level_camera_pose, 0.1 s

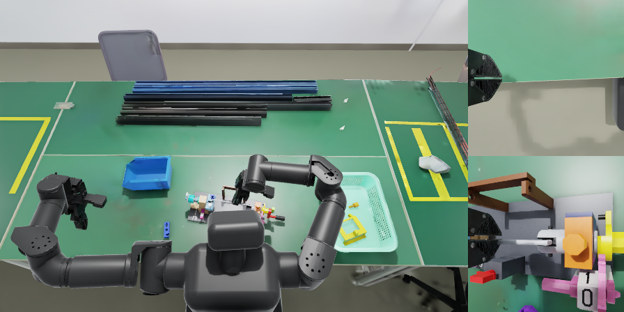R -4 1242 531, -27 96 4, -17 -1 -99, 6. L -651 1169 390, -11 93 -36, -6 -37 -93, 3. Camera 1384, 0 84 54, 100 1 0
R499811383473596504483499401006 L337792348489593464494463407003

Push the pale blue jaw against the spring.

R499811383473596504483499401000 L348797347515592464509462408003
